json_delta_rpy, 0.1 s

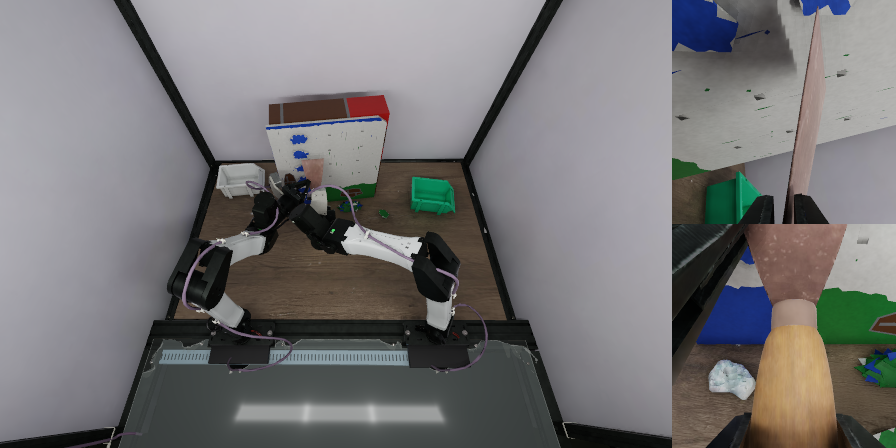R 346 67 210, 86 12 -50, 13 -99 -1, 28. L 423 101 245, 81 -59 0, -16 -22 96, 7. Camera -168 0 958, 52 1 -85, 0 -100 -1

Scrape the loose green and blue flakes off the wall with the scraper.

{"right": {"position": {"x": 0.7, "y": 7.4, "z": 7.4}, "rotation": {"roll": 0.0, "pitch": -0.6, "yaw": 0.1}, "grip": 0.00}, "left": {"position": {"x": 0.3, "y": 7.1, "z": 9.1}, "rotation": {"roll": 0.0, "pitch": -0.6, "yaw": 0.0}, "grip": 0.05}}
